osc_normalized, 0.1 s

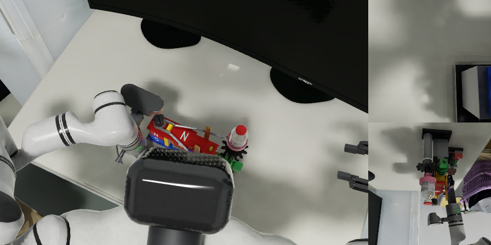R 214 -275 342, 25 91 -34, -97 25 -5, 46. L 281 125 43, 12 -7 -99, -35 -94 2, 23. Camera -44 -20 981, 42 5 -91, 13 -99 0

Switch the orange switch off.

[0.000, 0.000, 0.000, 0.000, 0.000, 0.000, -0.50, 0.001, 0.003, 0.003, 0.000, 0.000, 0.000, 0.23]
